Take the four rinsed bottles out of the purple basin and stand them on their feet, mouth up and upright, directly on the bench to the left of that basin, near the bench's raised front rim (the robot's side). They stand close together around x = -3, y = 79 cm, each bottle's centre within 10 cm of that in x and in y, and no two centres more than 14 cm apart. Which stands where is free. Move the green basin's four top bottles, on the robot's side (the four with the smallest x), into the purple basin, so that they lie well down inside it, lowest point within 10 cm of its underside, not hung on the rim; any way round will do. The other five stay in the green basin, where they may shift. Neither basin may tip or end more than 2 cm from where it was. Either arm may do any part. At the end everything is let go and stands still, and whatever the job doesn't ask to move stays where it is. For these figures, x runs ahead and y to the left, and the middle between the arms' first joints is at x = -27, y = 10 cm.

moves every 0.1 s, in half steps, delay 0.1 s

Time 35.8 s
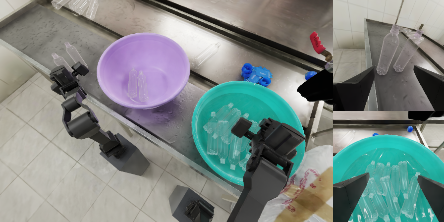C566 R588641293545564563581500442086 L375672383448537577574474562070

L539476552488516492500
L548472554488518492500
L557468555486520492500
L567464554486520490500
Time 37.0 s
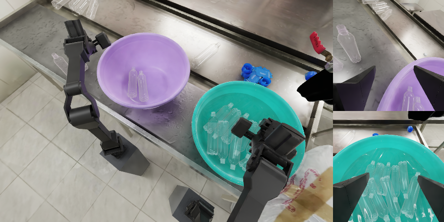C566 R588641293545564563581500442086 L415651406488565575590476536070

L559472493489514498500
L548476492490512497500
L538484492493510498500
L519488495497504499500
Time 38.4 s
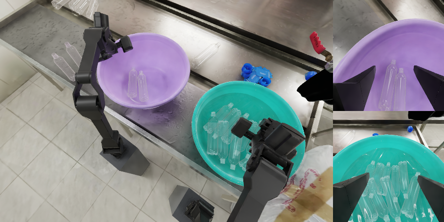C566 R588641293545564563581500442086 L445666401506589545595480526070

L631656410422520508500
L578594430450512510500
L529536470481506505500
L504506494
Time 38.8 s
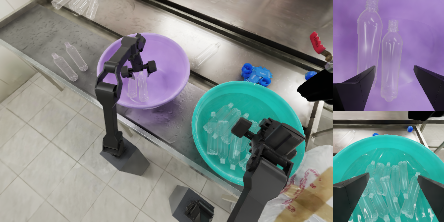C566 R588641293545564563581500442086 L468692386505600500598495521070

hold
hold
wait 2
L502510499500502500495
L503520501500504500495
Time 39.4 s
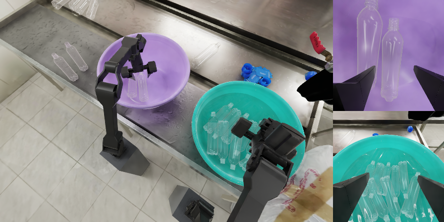C566 R588641293545564563581500442086 L468692386504600500598496521068

L503524501501506502492
L502524499501506502495
L502520499
L500518500
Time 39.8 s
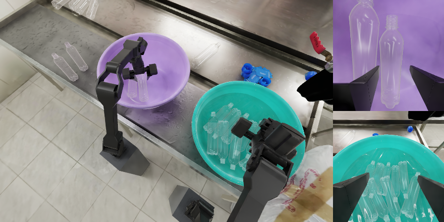C566 R588641293545564563581500442086 L468697386504600500599496517057

L500516500
L500516500
L500514500
L500512500
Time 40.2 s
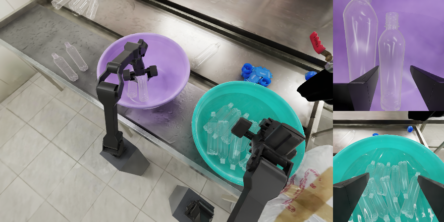C566 R588641293545564563581500442086 L468700386504600500599496516056

L500512500
L500512500
L502510499
L502510499
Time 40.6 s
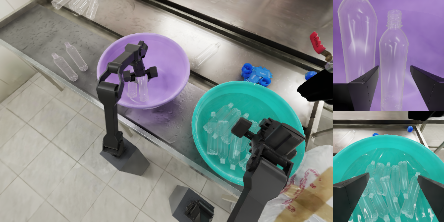C566 R588641293545564563581500442086 L468702386504600500599496516056

L500510500
L500510500
L500510500
L500510500
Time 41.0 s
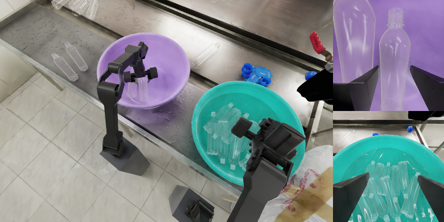C566 R588641293545564563581500442086 L469704386504600500599496516056

L500510500
L500510500
L500508500
L500506500500500500495
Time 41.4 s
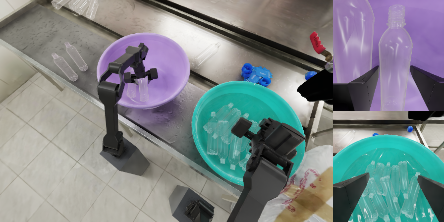C566 R588641293545564563581500442086 L469705386504600500599496516056

L500502500500500500495
L500502500500500500492
L500502500500500500492
L500502500498500501495
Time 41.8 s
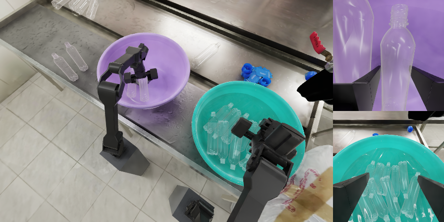C566 R588641293545564563581500442086 L469706386504600500599496516050

L500500500500500500492
L500498500500500500495
L500500500500500500495
L501500502500500500506
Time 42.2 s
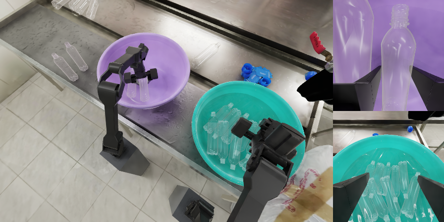C566 R588641293545564563581500442086 L469706386504600500599496516048

hold
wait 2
L498490507506498498500
L491464527521496494500
L481424552541492489500
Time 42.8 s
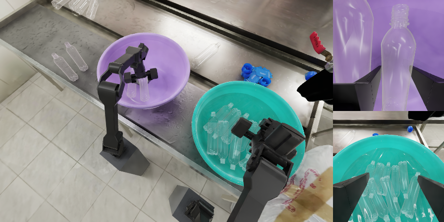C566 R588641293545564563581500442086 L468705387505600503598495517048

L468378574561490486500
L457342574573488483500
L445310564584486484500
L437288543589486486500
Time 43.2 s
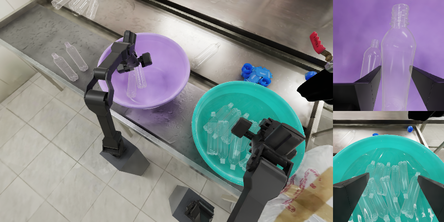C566 R588641293545564563581500442086 L462680401513589545596477518048

L434280518586486491500
L437288492581488495500
L446316471570490497500
L459358464553492499500
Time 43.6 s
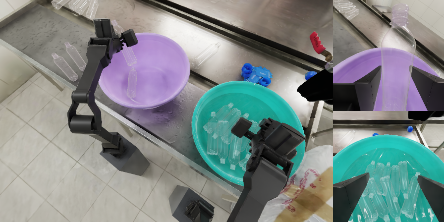C566 R588641293545564563581500442086 L449638405511548587592463509048

L477414472532496501500
L489466487513498501500
L499494496
hold
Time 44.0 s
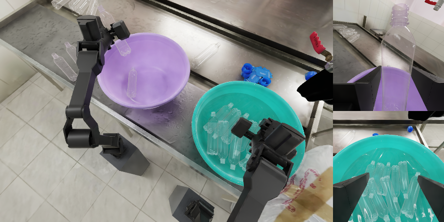C566 R588641293545564563581500442086 L445623401508529595592461504048

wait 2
L490502502503498501500
L463506505505494502500
L429508510510488505500
L398510506516484509500
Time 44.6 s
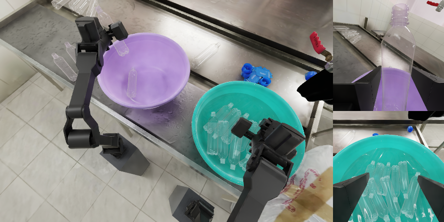C566 R588641293545564563581500442086 L441624402506527596592462505048

L376514500519480512500
L360518486518478514500
L357518473520476518500
L363518460519476521500
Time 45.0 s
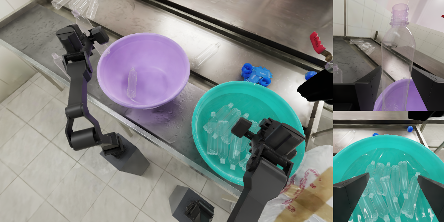C566 R588641293545564563581500442086 L415627401490515598594469514048

L378516450516478520500
L399514448511480519500
L426510455508484516500
L457506471506492511500
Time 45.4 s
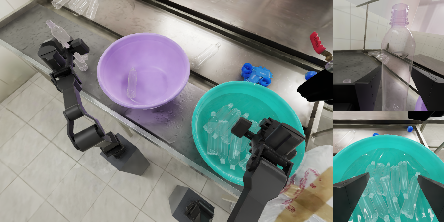C566 R588641293545564563581500442086 L391630392474502597594479526048

L484502487
hold
hold
hold
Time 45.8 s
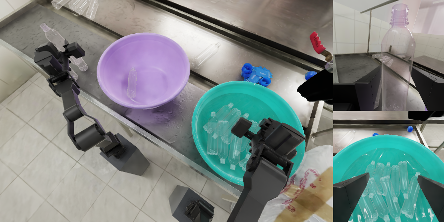C566 R588641293545564563581500442086 L387630389472499596594482527048

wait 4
L496506506
L488522519499500503500
L479546536498500505500
L473568548498502507500
L472586557497504510500
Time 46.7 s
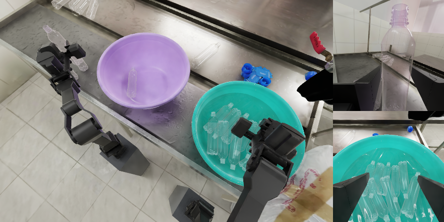C566 R588641293545564563581500442086 L385636394473500596595484527048

L472602557498504511500
L477610552498504511500
L484614542498502511500
L490610531498502511500
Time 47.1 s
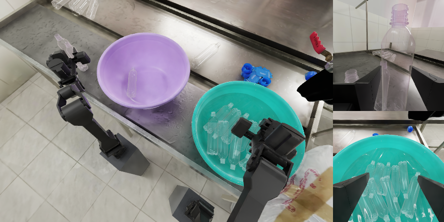C566 R588641293545564563581500442086 L380657404475499597596491525048

L498596522498502511500
L499574513498502507500
L500546506
L501518502
